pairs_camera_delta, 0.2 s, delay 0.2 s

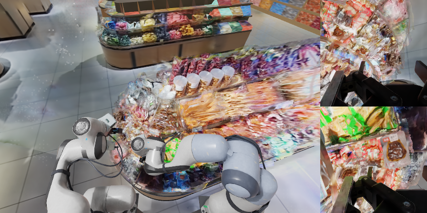R -85 332 998, 8 43 90, -40 84 -37, 87. L -296 157 877, 2 24 97, -100 1 2, 88. Camera 1214, 0 -65 -76

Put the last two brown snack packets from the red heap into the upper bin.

R: position x=-12 y=+45 z=+52 rotation rx=-1.8 ry=-5.7 rz=-8.5 grip=+1
